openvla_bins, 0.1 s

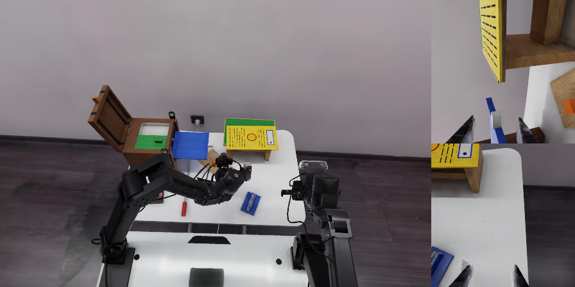R 285 130 849, 4 -23 97, 100 2 -3, 30. L 31 57 1007, 4 -61 79, 1 79 61, 34. Camera 1007, -2 -57 -82

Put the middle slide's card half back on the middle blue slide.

128 128 128 128 128 128 87 135 128 132 137 128 127 99
